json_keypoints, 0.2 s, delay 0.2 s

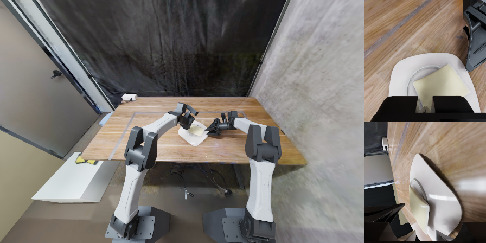R 491 -148 53, 29 83 -48, -18 -44 -88, 35. L 520 -14 66, 44 -55 -71, -79 -61 -2, 0. Camera 30 15 650, 69 3 -72, 2 -100 -2
{"right": {"points": [456.9, -247.4, 110.4, 496.3, -135.5, 77.5, 486.5, -159.6, 29.4]}, "left": {"points": [467.1, 51.7, 151.4, 511.7, -20.1, 65.7, 527.5, -7.9, 66.0]}}

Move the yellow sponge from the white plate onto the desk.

{"right": {"points": [459.9, -249.1, 114.7, 500.3, -137.4, 82.2, 491.0, -161.6, 33.9]}, "left": {"points": [469.6, 49.4, 156.1, 515.6, -22.8, 71.5, 531.5, -10.6, 72.0]}}
